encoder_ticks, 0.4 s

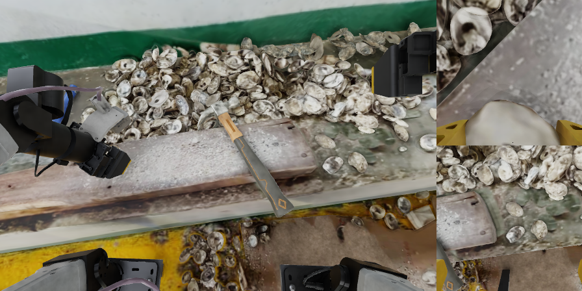R joints -12 77 97 -84 -6 -12, 273 -270 303, 45 1 -89, 3 -100 0, 94. L joints 11 73 48 -52 12 41, 245 248 92, 25 -15 -96, -50 -86 1, 59. Camera 50 -7 545, 44 3 -90, 3 -100 -2
1913,2922,3149,1091,1985,1911,94,2177,2884,2592,1458,2186,2510,59

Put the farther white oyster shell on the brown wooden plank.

1913,2922,3149,1091,1985,1911,94,2186,2873,2522,1519,2188,2515,55
